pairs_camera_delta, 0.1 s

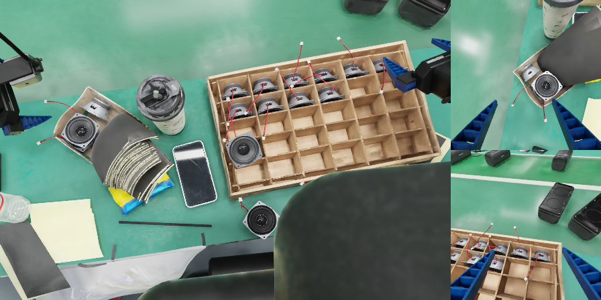R 352 -183 708, -30 -57 77, 93 -36 9, 101. L -357 -100 710, 36 -8 93, 36 93 -6, 82. Camera 873, 0 -23 -97

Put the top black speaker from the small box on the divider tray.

L: position x=+6 y=+9 z=+12 rotation rx=-4.1 ry=-3.6 rz=+13.2 grip=-1
